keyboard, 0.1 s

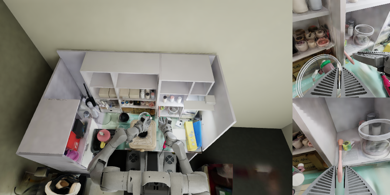R 137 1360 646, -12 57 81, 96 28 -5, 21. L 26 1306 604, 41 65 63, 84 0 -55, 5. Camera 1482, 0 84 54, 100 0 0

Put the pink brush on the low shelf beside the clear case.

R> d17 r12 s17 L> d7 s2 i1 e1 j1 x5
